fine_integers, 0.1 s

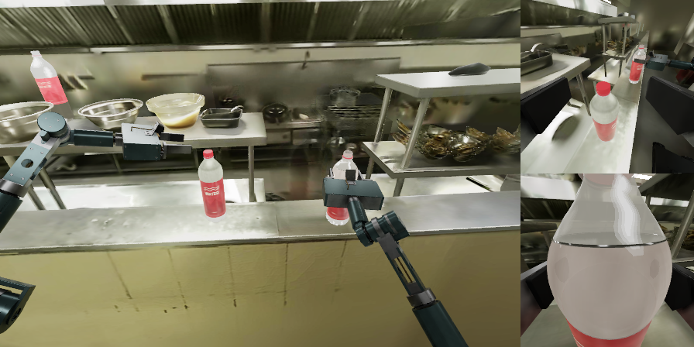R 782 -274 197, 99 -14 -2, -14 -99 1, 78. L 762 223 319, 44 -86 -26, -89 -45 -1, 80. Base. Head 0 31. Camera 98 0 615, 86 0 -52, -1 -100 -1
78207,-27434,19749,21709,-1437,21191,7771,76238,22283,31940,17823,-11030,13688,8000,0,0,0,1,5482

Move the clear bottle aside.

78225,-27537,19125,21632,-1482,21320,6248,76239,22284,31937,17836,-11016,13679,8000,-1,-1,4,0,5468
